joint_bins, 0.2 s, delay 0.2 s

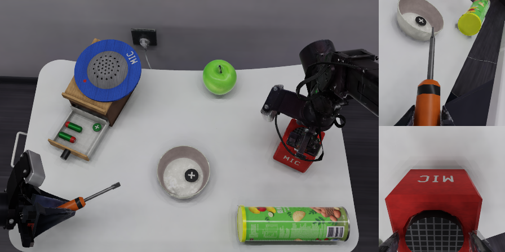R joints 9 114 77 -52 1 -54, 359 -253 90, -1 0 -100, 89 -46 -1, 60. L joints 16 87 29 -40 61 69, 199 206 125, 15 -86 -49, -78 -41 48, 20. Camera 7 0 865, 43 -2 -90, 0 -100 2

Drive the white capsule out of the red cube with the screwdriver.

128 128 128 129 128 128 109 128 128 128 128 128 128 0
